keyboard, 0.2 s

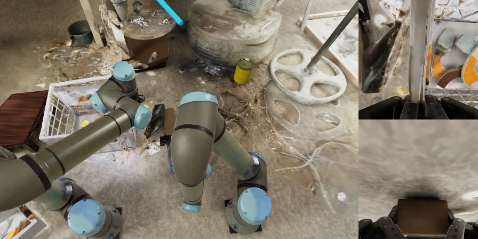R -67 1003 578, -14 55 82, -99 1 -17, 70. L -253 816 628, -14 96 24, -98 -10 -17, 5. Camera 1027, -2 83 55, 100 3 0

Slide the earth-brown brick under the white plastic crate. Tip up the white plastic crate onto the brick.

R> a2 k1 x40 L> a8 r11 s2 l2 x5
